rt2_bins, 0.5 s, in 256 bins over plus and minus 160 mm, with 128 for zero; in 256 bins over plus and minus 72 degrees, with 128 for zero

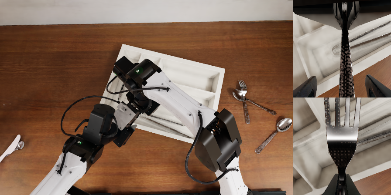R 311 32 116, 0 -2 -100, -70 -71 2, 7. L 260 90 114, 49 -47 -74, -70 -72 0, 55. Camera 32 29 912, 37 0 -93, -2 -100 0

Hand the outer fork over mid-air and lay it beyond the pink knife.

0 128 128 127 128 128 128 255 125 125 123 128 128 129 221
